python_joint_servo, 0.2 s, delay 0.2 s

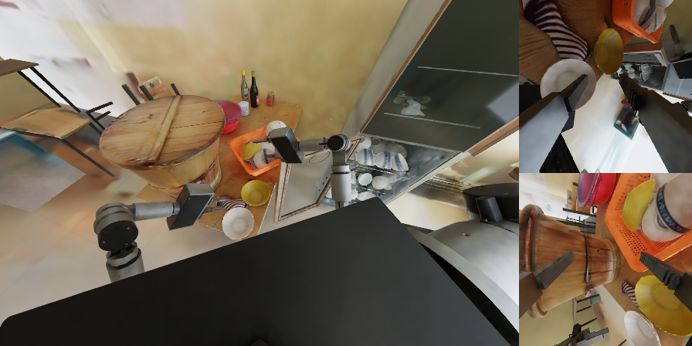R joints 123 -89 -82 -99 40 86 41, 599 -162 237, 64 59 -49, -22 -48 -85, 91. L joints -94 -104 133 -134 -14 106 -69, 417 51 180, 22 -68 -70, 22 -67 71, 41. Torso joints 610. Base. Head -16 54. Camera 142 -18 701, 57 -16 -80, -29 -96 -1
right.servo_j([2.141, -1.555, -1.429, -1.726, 0.692, 1.509, 0.718])
right.gripper.move(0.091)
left.servo_j([-1.641, -1.818, 2.318, -2.343, -0.252, 1.852, -1.198])
left.gripper.move(0.041)
torso.move(0.610)
base.move(0.000, 0.000, 0.000)
head.move(-0.284, 0.936)

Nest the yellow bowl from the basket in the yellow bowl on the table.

right.servo_j([2.341, -1.489, -1.617, -1.514, 0.619, 1.456, 0.436])
right.gripper.move(0.092)
left.servo_j([-1.667, -1.876, 2.335, -2.327, -0.206, 1.816, -1.239])
left.gripper.move(0.043)
head.move(-0.283, 0.934)
